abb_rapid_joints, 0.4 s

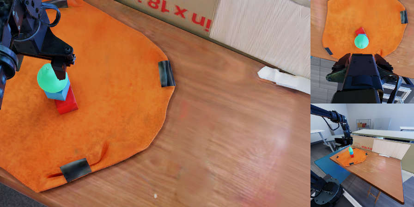R joints 25 1 5 0 83 8, 277 119 161, 0 1 -100, 27 -96 -1, 51. Camera 99 -131 743, 31 16 -94, 45 -89 0
MoveAbsJ [24.6,0.6,5.4,-0.4,82.8,8.3], vmax, fine, tool0;
g_MoveTo 50.8;

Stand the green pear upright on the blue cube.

MoveAbsJ [24.7,0.0,5.6,-0.6,83.3,8.2], vmax, fine, tool0;
g_MoveTo 51.5;
